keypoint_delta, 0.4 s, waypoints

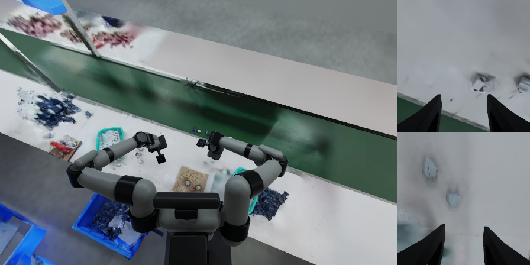R 72 1134 506, 1 100 2, 42 -3 90, 35. L -252 1097 548, -8 97 25, -94 1 -33, 42. Camera 1198, -2 86 50, 100 2 0

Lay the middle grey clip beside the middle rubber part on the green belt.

R493516491494499489499503497 L500500500496500499504500502
